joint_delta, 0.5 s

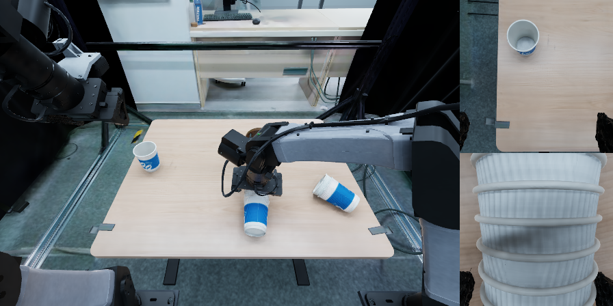R joints 54 121 93 -54 16 60, 291 11 47, 29 -7 -95, -14 -99 3, 90. L joints 11 77 99 -83 6 11, 278 350 312, 48 -1 -88, -2 -100 0, 94. Camera -52 85 547, 70 1 -71, 0 -100 -1

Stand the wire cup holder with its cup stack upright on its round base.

R490508475534486483499
